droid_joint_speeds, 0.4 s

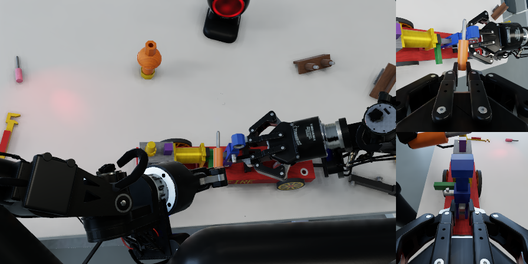R joints 72 -23 -39 73 75 35 -25, 313 -35 98, 1 87 -50, 100 0 1, 20. L joints -71 41 21 -131 -136 -24 -18, 249 29 171, 36 -68 -63, -14 -71 69, 15. Camera 3 197 883, 41 -18 -89, -9 -98 16

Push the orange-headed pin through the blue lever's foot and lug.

[0.00, 0.00, 0.00, 0.00, 0.00, 0.00, 0.00, 1.00, 0.38, -0.41, -0.02, 0.31, 0.05, -0.10, -0.02, 1.00]
